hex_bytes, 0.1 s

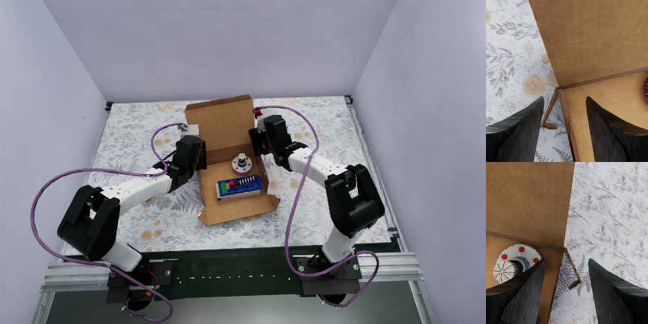R 57 795 576, -35 56 75, 90 0 43, 47. L -180 814 522, -1 57 82, 100 0 1, 46. Camera 913, 0 85 53, 100 1 0

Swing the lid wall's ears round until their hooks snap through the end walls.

8038037FD7FA7F97F97927FE7F47FC8008008007E6
